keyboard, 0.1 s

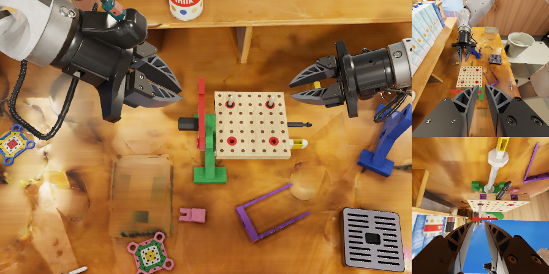R 171 592 372, -89 45 0, 1 2 -100, 21. L -44 434 265, 69 72 1, 3 -1 -100, 21. Camera 784, 0 91 42, 100 0 0

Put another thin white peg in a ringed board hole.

R> d1 L> x1
